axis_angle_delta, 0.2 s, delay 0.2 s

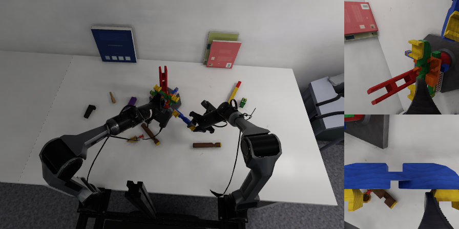R 331 -116 71, 7 56 -83, -32 -77 -55, 32. L 368 32 190, 67 -39 -63, -52 36 -77, 45. Camera -125 -22 948, 51 1 -86, 5 -100 2

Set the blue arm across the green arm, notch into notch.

right position: -0.1 0.5 0.4; rotation: 0.82 0.58 -0.03 1.5; gripper: 0.0
left position: -3.0 -3.4 -1.9; rotation: 0.74 0.08 -0.66 18.7; gripper: 4.4
